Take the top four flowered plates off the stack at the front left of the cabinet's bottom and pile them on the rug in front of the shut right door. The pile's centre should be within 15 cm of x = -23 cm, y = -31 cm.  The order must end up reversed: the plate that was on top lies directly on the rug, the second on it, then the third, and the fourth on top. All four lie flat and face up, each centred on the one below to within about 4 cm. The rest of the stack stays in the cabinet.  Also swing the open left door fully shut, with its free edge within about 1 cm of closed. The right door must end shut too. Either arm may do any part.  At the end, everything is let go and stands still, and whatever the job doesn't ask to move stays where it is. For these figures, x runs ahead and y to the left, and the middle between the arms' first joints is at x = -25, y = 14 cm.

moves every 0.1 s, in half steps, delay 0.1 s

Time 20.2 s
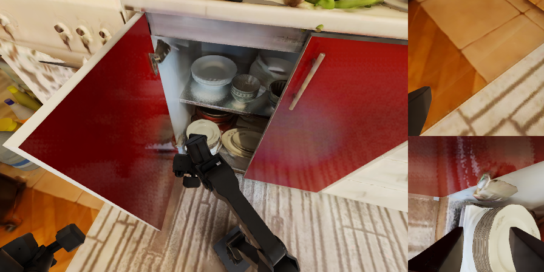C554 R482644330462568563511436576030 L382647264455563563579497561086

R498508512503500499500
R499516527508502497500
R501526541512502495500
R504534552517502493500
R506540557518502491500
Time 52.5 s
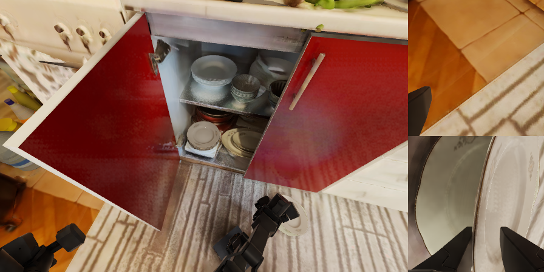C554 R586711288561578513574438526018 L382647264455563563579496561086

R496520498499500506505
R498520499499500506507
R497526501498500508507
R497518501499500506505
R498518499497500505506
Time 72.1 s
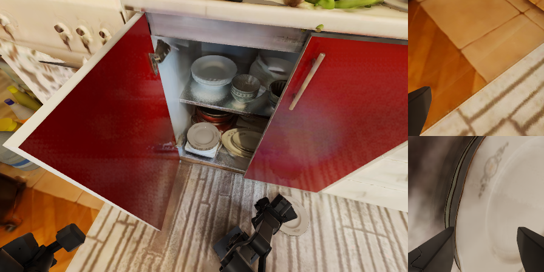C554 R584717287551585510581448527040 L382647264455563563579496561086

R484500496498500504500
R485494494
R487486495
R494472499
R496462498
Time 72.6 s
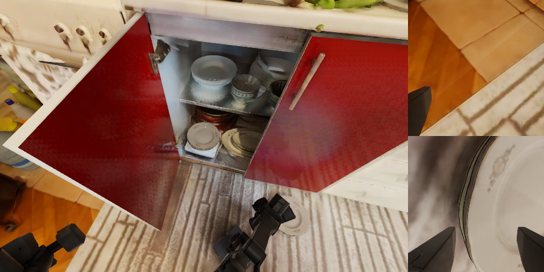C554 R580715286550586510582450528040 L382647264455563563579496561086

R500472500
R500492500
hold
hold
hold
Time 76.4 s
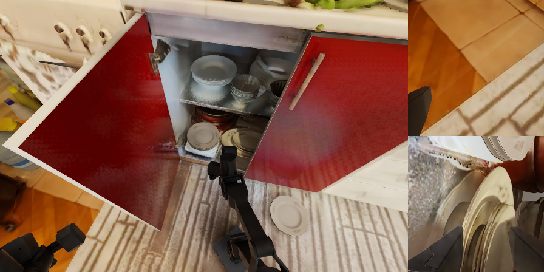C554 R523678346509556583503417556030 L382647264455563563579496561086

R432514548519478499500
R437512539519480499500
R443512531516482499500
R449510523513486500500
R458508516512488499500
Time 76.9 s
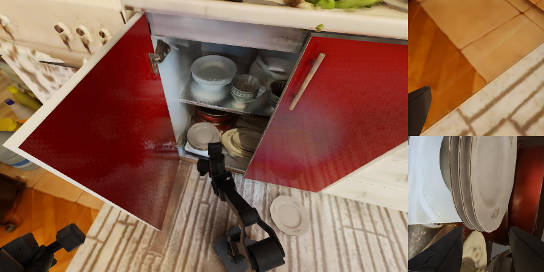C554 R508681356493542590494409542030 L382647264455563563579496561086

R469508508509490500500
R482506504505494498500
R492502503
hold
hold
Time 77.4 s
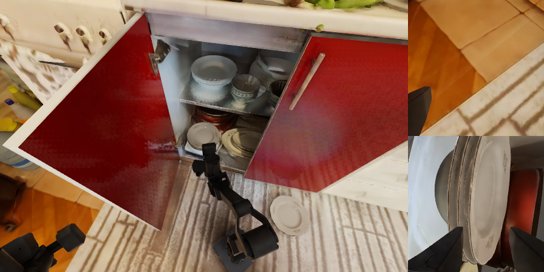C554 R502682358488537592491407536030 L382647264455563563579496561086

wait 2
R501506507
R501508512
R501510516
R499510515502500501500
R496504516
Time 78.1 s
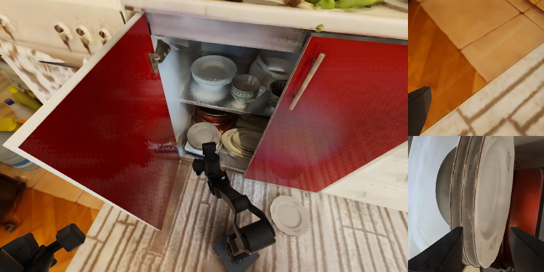C554 R502684360489537592491407536030 L382647264455563563579496561086

R496502516
R497498519
R498502517
R498498517
R495498518
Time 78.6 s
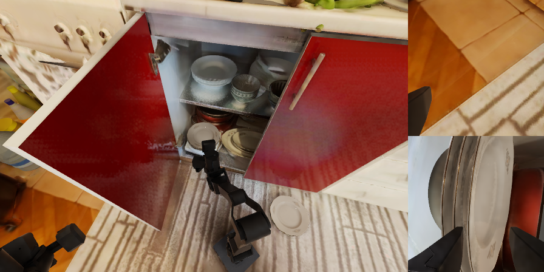C554 R501685364489537592491407536030 L382647264455563563579496561086

R496496516
R496496516
R496496516
R498496517
R499494515
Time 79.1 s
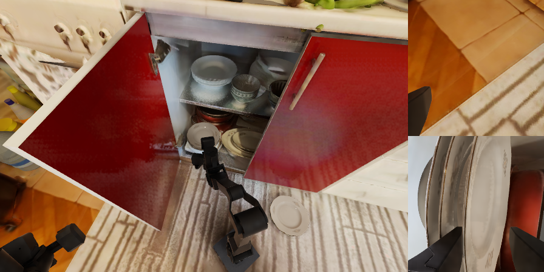C554 R500684368489537592491407536030 L382647264455563563579496561086

R496496516
R498498508500500500470
R498498504500500500470
R500498500500500500485
hold
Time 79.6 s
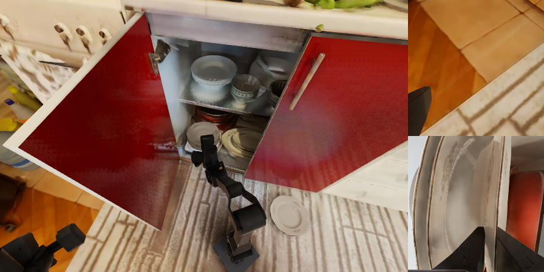C554 R500684370488538592491407537004 L382647264455563563579496561086

R499496502
R499496502
R500480500
R499466497
R502450496
R501442494
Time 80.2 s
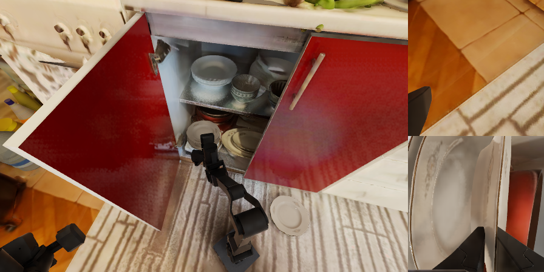C554 R500681370488538592491407537004 L382647264455563563579496561086

R500452496
R501466498
R500486500
R500494500
hold
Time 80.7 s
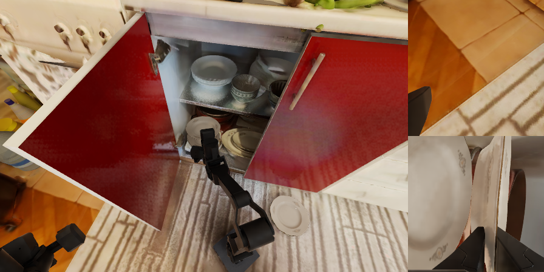C554 R500672369488537592491407537004 L382647264455563563579496561086

hold
R503498499
R504498497
R510492494496500498497
R514490491493500496497
R517486489491500495497
R522484484489500494497
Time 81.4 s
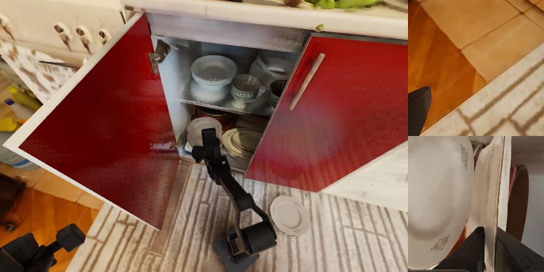C554 R502670368489541591490409540004 L382647264455563563579496561086

R525482477488500493497
R527480471486498493497
R531476467484498492497
R533476459481498492497
R536476449481500492497
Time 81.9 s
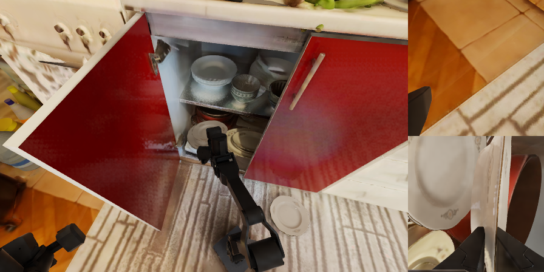C554 R509665361491552585484415550004 L382647264455563563579496561086

R533476441480500494497
R534474434480500494497
R534476427480498496497
R535476421480498496497
R531478415480498496497
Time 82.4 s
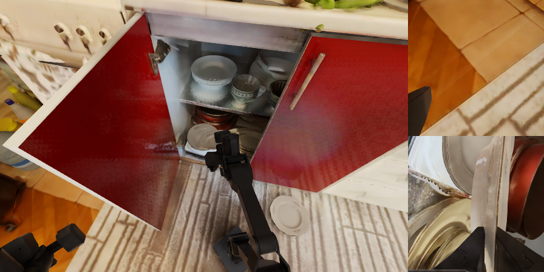C554 R518659346494566575480426564004 L382647264455563563579496561086

R527480410481498497497
R524480407480500499497
R521484405480498499497
R516486405482498500497
R514492408482498500497
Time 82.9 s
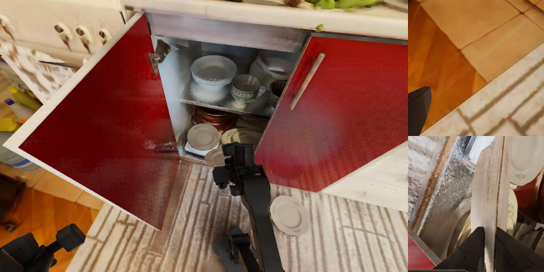C554 R524653323494578562478438575004 L382647264455563563579496561086

R512492413484500501497
R507494418486500502497
R503494425488498501497
R501496437490498502497
R502498449492500503497
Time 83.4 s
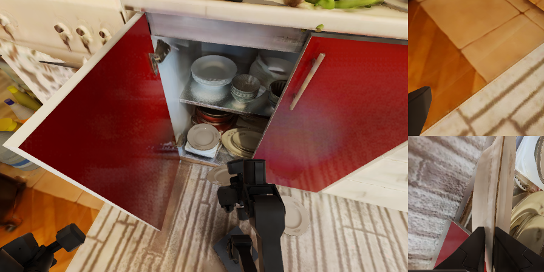C554 R526651303493585552478447582003 L382647264455563563579496561086

R501500464495500502497
R500500478
R500498491
hold
hold
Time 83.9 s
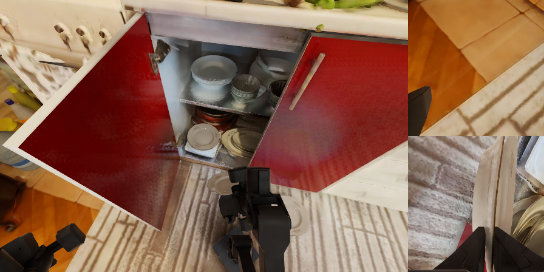C554 R526650296492586550478450584003 L382647264455563563579496561086

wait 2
R504504502497504501497
R517512507495518502497
R536524510492536503497
R556534514489554503497
R572542513488570505497
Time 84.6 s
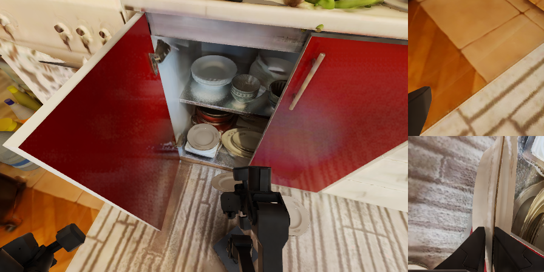C554 R531653298499588547493453588003 L382647264455563563579496561086

R585550506488582505497
R591556494488590505497
R597558483489594503497
R596556471492596503497
R591558460493596501497
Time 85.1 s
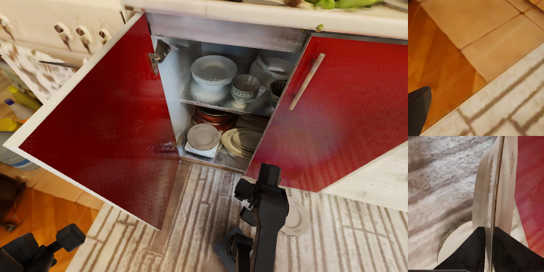C554 R552666298526592529557461572003 L382647264455563563579496561086

R582554451496592498497
R574548446497584496497
R560540446498574495497
R546532452498562495497
R531526462498546495497
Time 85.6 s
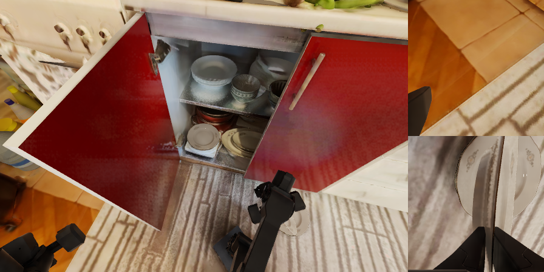C554 R571677286540592501590460517003 L382647264455563563579496561086

R517516475499526497497
R506508489498510499497
hold
hold
hold
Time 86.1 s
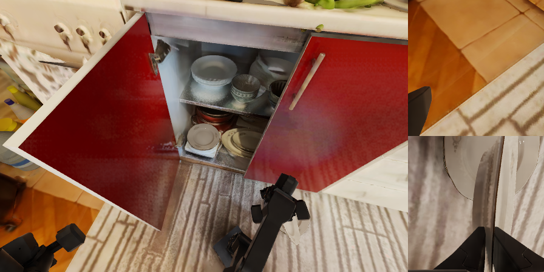C554 R574680282542591494591458502003 L382647264455563563579496561086

hold
R509508505500492496497
R516518508499484493497
R518520509500480491497
R515520510501482489497
R515522510501484489497
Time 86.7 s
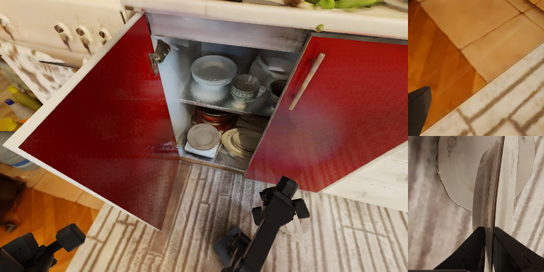C554 R577683284546589498588454511003 L382647264455563563579496561086

R517522511501484489497
R514518507502490492497
R514518507503490490497
R516520508503492490497
R518522509502490488497
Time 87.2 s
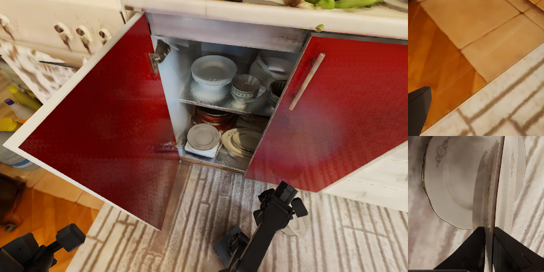C554 R580689286553584505582447519003 L382647264455563563579496561086

R518522509502490488497
R512516507502492492497
R513516505502494492497
R515520506503494490497
R517524507504496488497
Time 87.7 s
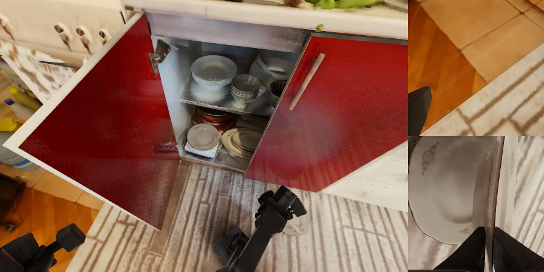C554 R584694287560580510576440524003 L382647264455563563579496561086

R517522507504496488497
R516520508504494488497
R510522503502496492497
R504524502
R496528498500500504514
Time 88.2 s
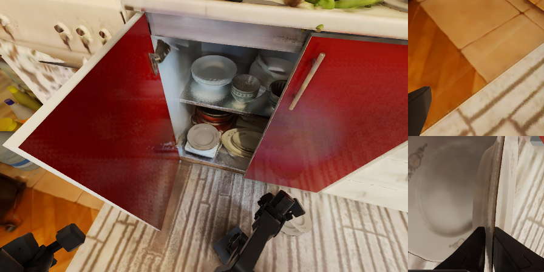C554 R587699288566574515570433525003 L382647264455563563579496561086

R492528498499500506506
R494518499500500504505
R494520499497500505504
R494524499498500508512
R492520498499500506500
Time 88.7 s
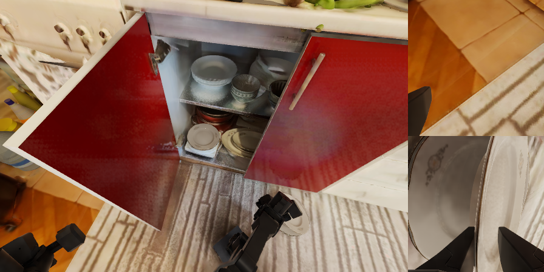C554 R586705288563577514573436526017 L382647264455563563579496561086

R494520499499500506505
R494526499498500508510
R496522498497500505500
R498522499497500505506
R497524501498500508508
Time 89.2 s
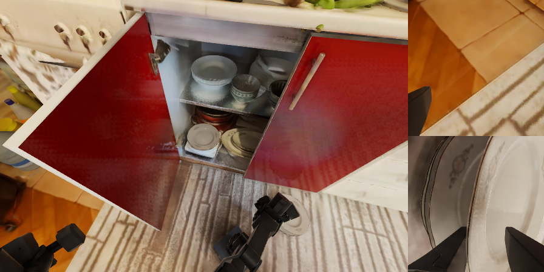C554 R585710288558580512576441527026 L382647264455563563579496561086

R496520498498500508505
R498518499499500506506
R499522502498498508506
R500516500499500506500
R494504499499500506500
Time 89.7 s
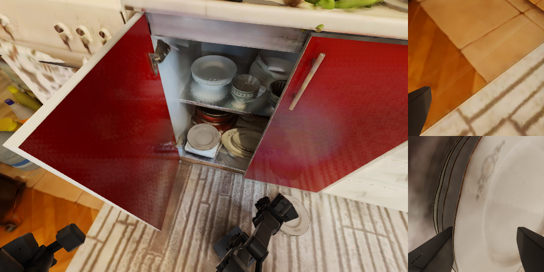C554 R585714287554584511579446527039 L382647264455563563579496561086

R488500498497500505500
R484500496497498505500
R484500496
R485502494500500504500
R485496494
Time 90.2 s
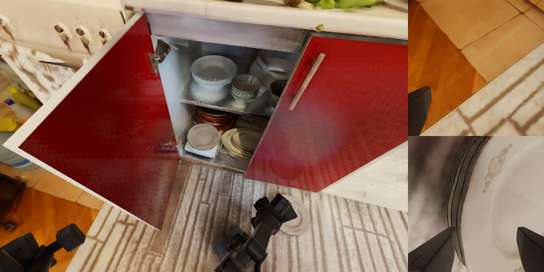C554 R582714287551586510581449528039 L382647264455563563579496561086

R487486495
R491470500
R497460501
R500474500
R498492499
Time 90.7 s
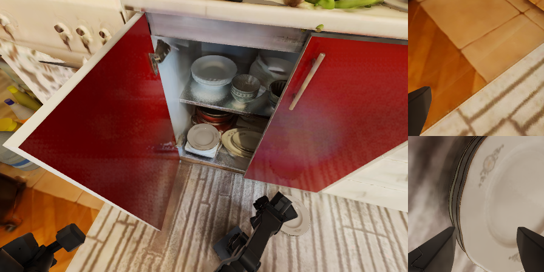C554 R580709286550586510582450528039 L382647264455563563579496561086

hold
hold
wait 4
R501468503499494502491
R503434504499490502491
R506404505498484504500
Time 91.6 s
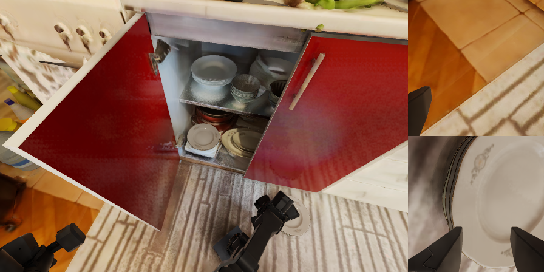C554 R580704286549587510582450530029 L382647264455563563579496561086

R505394507498482504500
R506408505500484504500
R503432504501488503500
R502468501499494502500
R501488503
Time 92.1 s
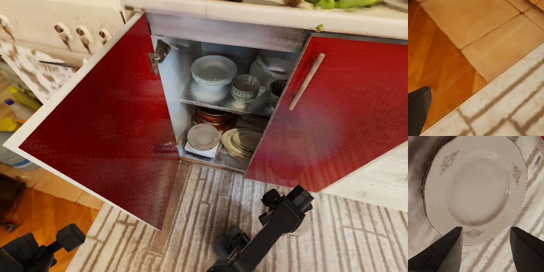C554 R581684287544588516579453540031 L382647264455563563579496561086

hold
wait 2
L500504504501500498500
L502512522505500494500
L505526543512498486500
L512540563518498478500
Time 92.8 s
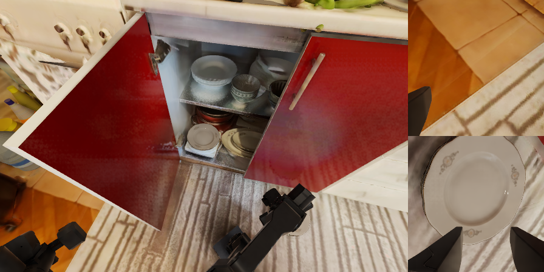C554 R581683288544589516579454541031 L382648267456563564579493561086

L519552576522496471500
L527566586523496465500
L539576590523496460500
L550584590524498454500
L562590584523498451500
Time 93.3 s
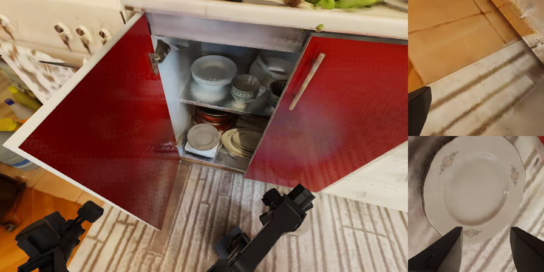C554 R581683288544589516579454541031 L389665287471560575570460559086

L574596575521500448500
L583594562517500446500
L585592549513500446500
L585584536510500447500
L585578522506502449500
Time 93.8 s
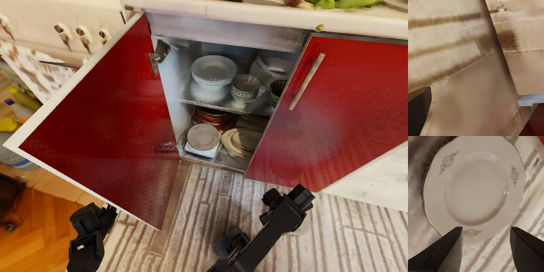C554 R581683288544589516579454541031 L408689304496554584542425551086

L579568512504502454500
L571558503501502460500
L560546498499502468500
L543534495499502477500
L524520497500502487500
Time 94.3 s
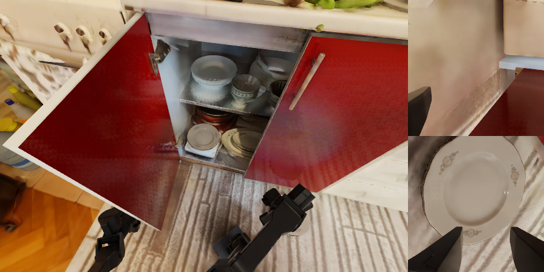C554 R581683288544589516579454541031 L426704306515550585514414549086

L511510497
L504504497
hold
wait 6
L522486498500500496500
L541474495501502489500
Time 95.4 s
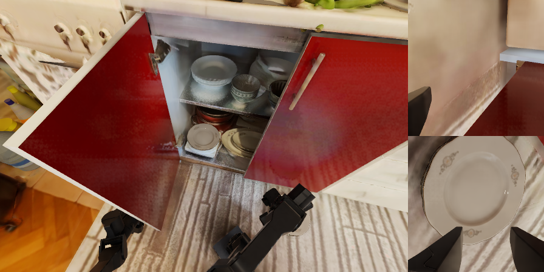C554 R581683288544589516579454541031 L429705305518549585510413548086

L555464495502506488500
L555466495501506489500
L566458499504508488500
L574454501504508488500
L581446509508510489500
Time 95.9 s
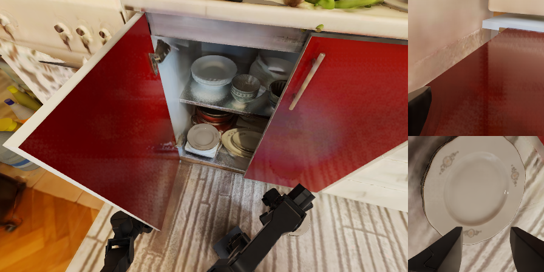C554 R581683288544589516579454541031 L444697305527546585504412547086

L582440516510512489500
L584442521511512492500
L576444527513510493500
L576444531514510494500
L574444535515510497500
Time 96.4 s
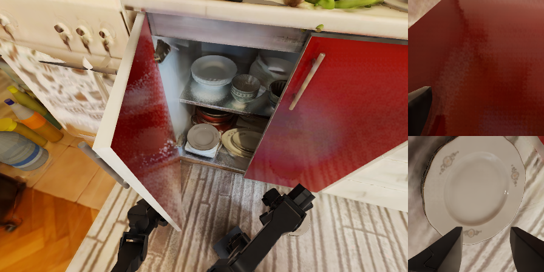C554 R581683288544589516579454541031 L464685310537537585501408540085

L570444539516508499500
L568444542516506499500
L564442545517504498500
L561446548517502498500
L556446552519500499500
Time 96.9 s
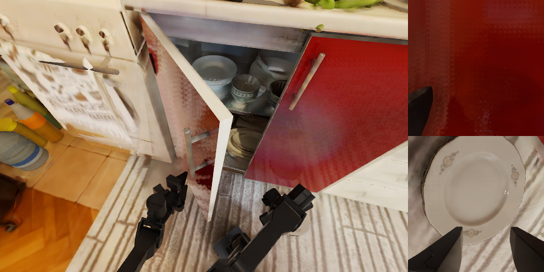C554 R581683288544589516579454541030 L481672321543526587502404527084

L554448556517498498500
L551444558517498498500
L545444560517496498500
L539450559517494498500
L534452556515492497500
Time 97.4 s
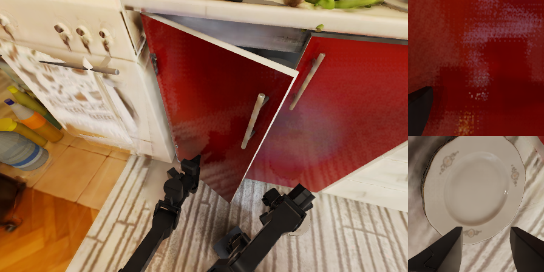C554 R581683288544589516579454541030 L494660335542513590500401514084

L527460548513492498500
L521464542511494497500
L515474532508496497500
L513478527507496499500
L507484517504496500500
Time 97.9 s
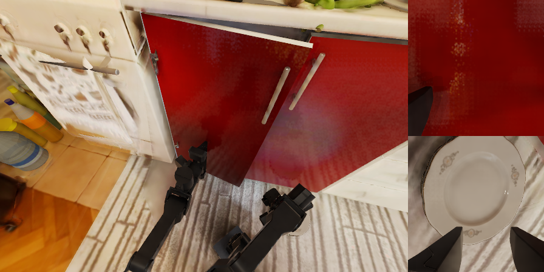C554 R581683288544589516579454541030 L500652346537504593498400505084

L505490512
L499494506
hold
hold
hold
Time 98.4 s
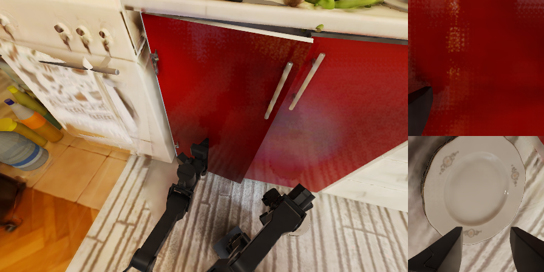C554 R581683288544589516579454541030 L501650348536502593498400503084

L500498504
L503498506
L502498510
L501498507
L501498507
L503500508
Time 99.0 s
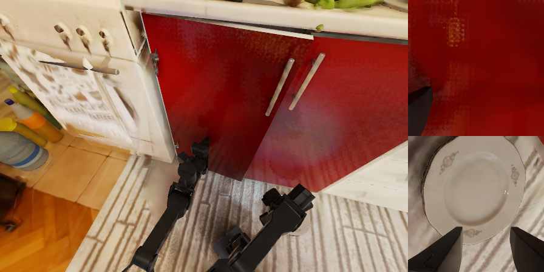C554 R581683288544589516579454541030 L501650350536502593498400503084

L502500510
L503500508
L501502507
L501500507
L502500510
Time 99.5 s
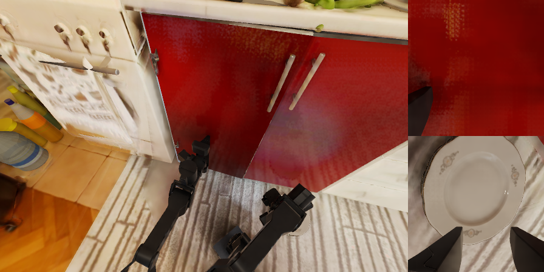C554 R581683288544589516579454541030 L502650351536502593498400503084

L500500509
L503502508
L503500508
L502502505
L502500505
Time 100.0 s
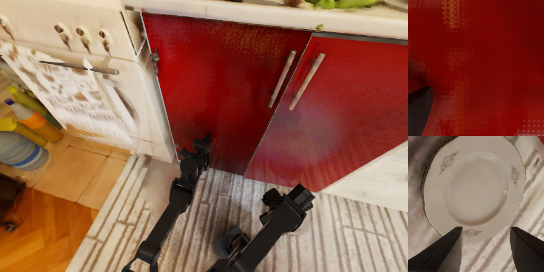C554 R581683288544589516579454541030 L503650353536502593498400503084

L502500505
L502500505
hold
hold
hold
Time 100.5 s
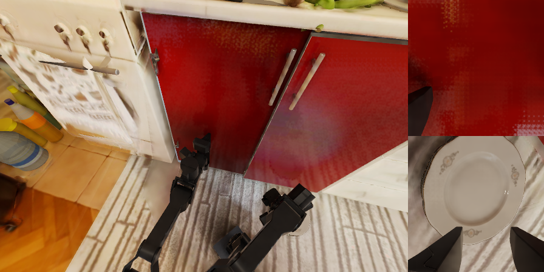C554 R581683288544589516579454541030 L503650354536502593498400503084

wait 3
L495488484
L492476464
L486462441
L483450428
L482452427
L483454430
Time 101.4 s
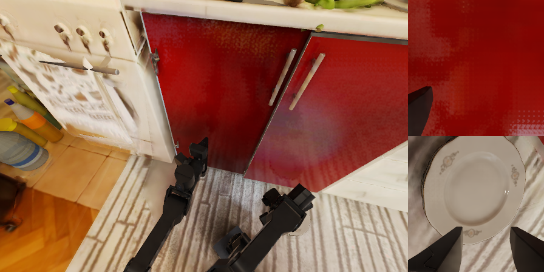C554 R581683288544589516579454541030 L500642343536502593498400503084

L487470448
L490476463
L496488482
L499496493
hold
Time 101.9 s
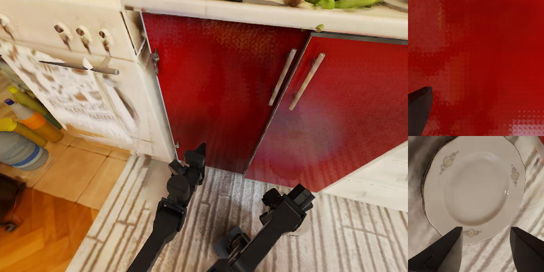C554 R581683288544589516579454541030 L497635333536502593498400503084

hold
hold
hold
hold
hold
